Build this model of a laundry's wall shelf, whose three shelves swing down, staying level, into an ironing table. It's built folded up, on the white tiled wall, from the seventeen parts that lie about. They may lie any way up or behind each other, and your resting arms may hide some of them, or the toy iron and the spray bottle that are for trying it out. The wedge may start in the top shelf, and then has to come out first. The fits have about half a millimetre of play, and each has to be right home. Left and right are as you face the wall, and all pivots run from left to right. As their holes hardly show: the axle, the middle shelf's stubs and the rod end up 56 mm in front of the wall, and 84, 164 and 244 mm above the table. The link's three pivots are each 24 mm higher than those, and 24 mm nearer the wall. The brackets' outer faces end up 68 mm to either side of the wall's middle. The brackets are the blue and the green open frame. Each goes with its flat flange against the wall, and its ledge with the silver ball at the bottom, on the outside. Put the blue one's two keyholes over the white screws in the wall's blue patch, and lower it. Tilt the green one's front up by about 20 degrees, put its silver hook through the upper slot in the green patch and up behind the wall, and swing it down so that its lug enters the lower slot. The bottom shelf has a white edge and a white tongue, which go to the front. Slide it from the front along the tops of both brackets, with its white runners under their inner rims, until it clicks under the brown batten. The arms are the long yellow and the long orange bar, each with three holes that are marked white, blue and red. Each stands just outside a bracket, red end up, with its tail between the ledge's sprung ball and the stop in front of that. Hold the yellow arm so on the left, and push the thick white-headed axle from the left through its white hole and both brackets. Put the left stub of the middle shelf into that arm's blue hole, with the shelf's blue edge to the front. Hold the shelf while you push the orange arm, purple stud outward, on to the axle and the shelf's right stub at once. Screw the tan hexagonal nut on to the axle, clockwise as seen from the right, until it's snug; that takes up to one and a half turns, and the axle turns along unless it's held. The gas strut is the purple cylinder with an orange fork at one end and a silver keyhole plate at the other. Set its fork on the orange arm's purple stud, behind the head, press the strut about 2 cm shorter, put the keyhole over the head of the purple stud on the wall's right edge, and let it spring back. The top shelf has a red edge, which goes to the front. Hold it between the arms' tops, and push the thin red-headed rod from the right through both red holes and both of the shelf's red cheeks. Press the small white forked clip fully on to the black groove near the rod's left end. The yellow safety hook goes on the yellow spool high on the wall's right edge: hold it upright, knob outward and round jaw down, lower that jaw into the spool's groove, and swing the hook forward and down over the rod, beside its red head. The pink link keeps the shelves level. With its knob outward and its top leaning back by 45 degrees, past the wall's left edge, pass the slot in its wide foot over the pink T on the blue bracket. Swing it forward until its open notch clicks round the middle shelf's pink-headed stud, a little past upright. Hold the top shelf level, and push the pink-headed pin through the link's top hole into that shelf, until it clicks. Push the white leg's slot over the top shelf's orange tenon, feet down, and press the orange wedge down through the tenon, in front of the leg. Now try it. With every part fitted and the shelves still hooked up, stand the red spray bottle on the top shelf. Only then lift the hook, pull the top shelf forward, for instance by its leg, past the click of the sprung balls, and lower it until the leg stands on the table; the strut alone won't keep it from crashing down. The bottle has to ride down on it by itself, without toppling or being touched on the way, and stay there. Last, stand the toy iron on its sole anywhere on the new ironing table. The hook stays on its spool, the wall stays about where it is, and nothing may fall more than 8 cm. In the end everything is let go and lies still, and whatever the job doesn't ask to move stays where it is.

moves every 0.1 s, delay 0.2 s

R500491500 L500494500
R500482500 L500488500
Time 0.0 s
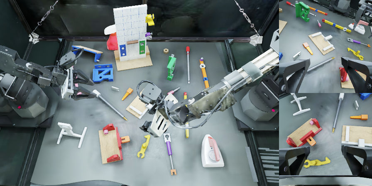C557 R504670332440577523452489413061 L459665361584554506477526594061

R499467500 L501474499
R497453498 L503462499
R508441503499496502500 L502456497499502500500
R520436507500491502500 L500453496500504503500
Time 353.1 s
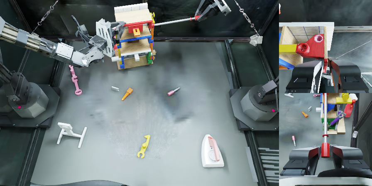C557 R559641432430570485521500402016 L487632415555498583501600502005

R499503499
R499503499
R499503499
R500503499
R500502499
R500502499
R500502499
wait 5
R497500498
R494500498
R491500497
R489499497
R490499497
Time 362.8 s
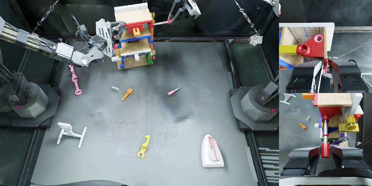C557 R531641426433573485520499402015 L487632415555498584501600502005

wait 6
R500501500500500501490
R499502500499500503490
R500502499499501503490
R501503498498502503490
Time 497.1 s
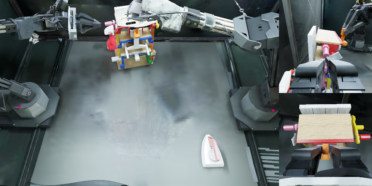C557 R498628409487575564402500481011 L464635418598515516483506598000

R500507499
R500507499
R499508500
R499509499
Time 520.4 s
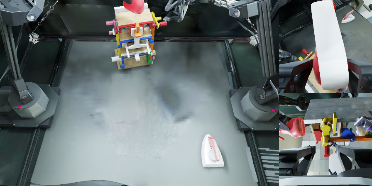C557 R526641438425498434499400505039 L499607415557575467556494583046

L498506508
L498508508
L498506508
L497504508
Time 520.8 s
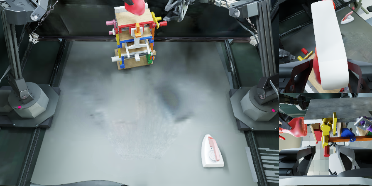C557 R526641438425498434499400505039 L499610416556575465556497583046

L497501506
L497499504
L497497503
L498495502
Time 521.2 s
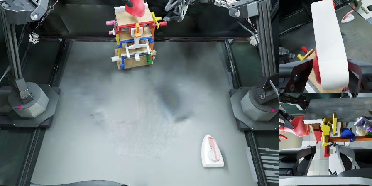C557 R526641438425498434499400505039 L499613417556575464556498583046

L497495503
L497494503
L497495502
L498496501
L499497499
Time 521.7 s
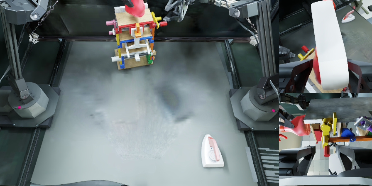C557 R526641438425498434499400505039 L499612418557574465555497583046

hold
hold
hold
L500504502498500500490
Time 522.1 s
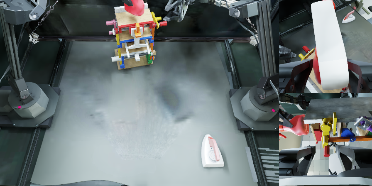C557 R526641438425498434499400504039 L499612418557574465555497583046

L500508504497501500490
L499508504
L500510504497500501490
L501513504496500501490
L501514504496501501490
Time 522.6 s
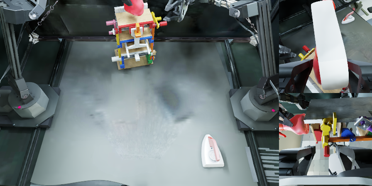C557 R526641438425498434499400504039 L498612419558573464555497583046

L502512504497501501490
L502513503
L502515503
L502516503
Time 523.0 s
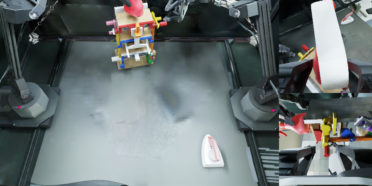C557 R526641438425498434499400504039 L498614420558572462556499583046

L502512503
L501508502
L501506501
L501505501
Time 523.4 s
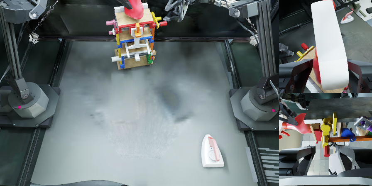C557 R526641438425498434499400504039 L498616420558572461556500583046

L501504501
L501503501
L501504501
L501504501
L501504501
L501502501
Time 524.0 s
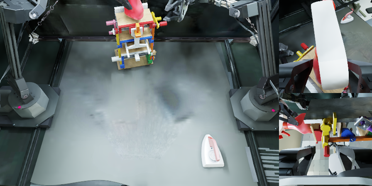C557 R526641438425498434499400504039 L498617420557572461556501583046

hold
hold
L500498500
hold
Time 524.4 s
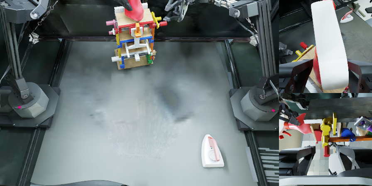C557 R526641438425498434499400504039 L498618420557572460556502583046

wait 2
L500501500
L500502500
L500503500
L499505499501500500490
L499505499
L499503498
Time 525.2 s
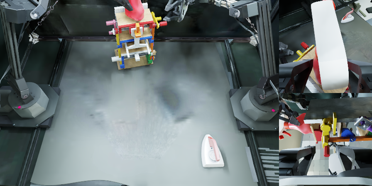C557 R526641438425498434499400504039 L499618421557572461556501583046

L500500500
hold
hold
hold
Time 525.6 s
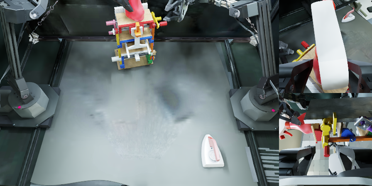C557 R526641438425498434499400504039 L499620421557572461556500583046

L500501500500500500515
L500501500500500500515
L500501500500500500513
hold
hold
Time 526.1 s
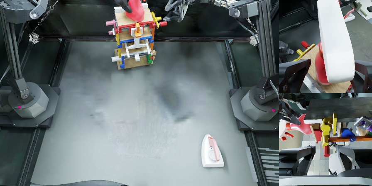C557 R526641438425498434499400504039 L499620421557572461556500583059

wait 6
L494493503
L489486506
L481475513
L475469518
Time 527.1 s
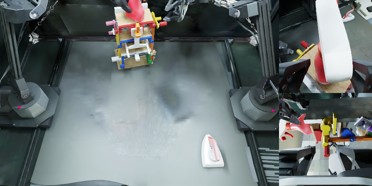C557 R526641438425498434499400504039 L498619421557572461556500583060

L474468514501492498500
L475470508502486496500
L478472497504481494500
L480475489505479494500
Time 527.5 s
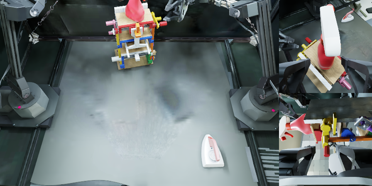C557 R526641438425498434499400504039 L490610427560572464552500585060

L484482486505478494500
L487488484505478494500
L491493482504479494500
L493496480504479494500
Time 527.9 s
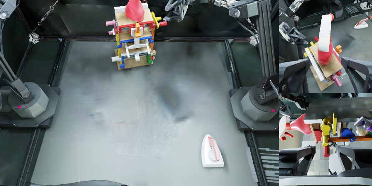C557 R526641438425498434499400504039 L483602424572568485528492596060

L496499480504479494500
L497502481505479494500
L499504482505479494500
L500507483505479495500
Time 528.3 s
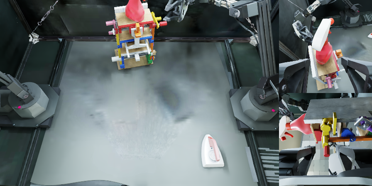C557 R526641438425498434499400504039 L480600417578562508500486599060

L502508485505480495500
L503510485506482496500
L504510488506484496500
L505511490506485497500
